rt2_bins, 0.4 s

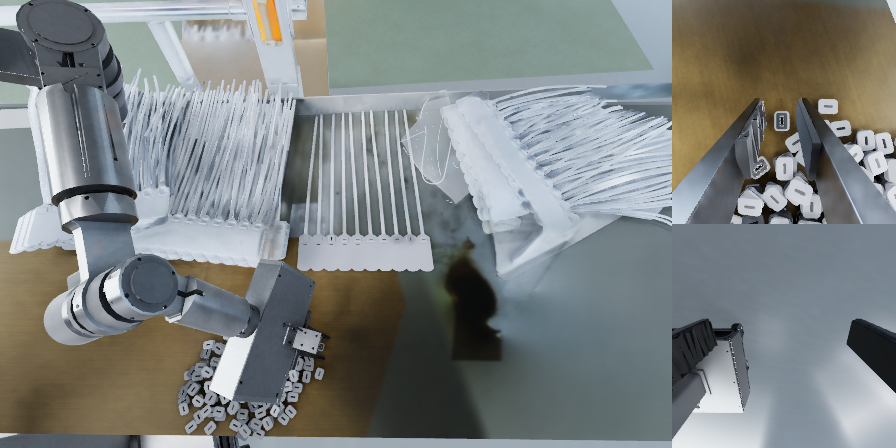R 416 -525 110, 1 0 -100, 0 -100 0, 96. L 530 31 28, 41 -28 -87, -57 -82 0, 22. Camera 555 -1 556, 13 40 -91, 94 -33 -1

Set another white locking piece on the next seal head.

0 128 128 128 128 128 128 0 128 128 125 128 128 128 197
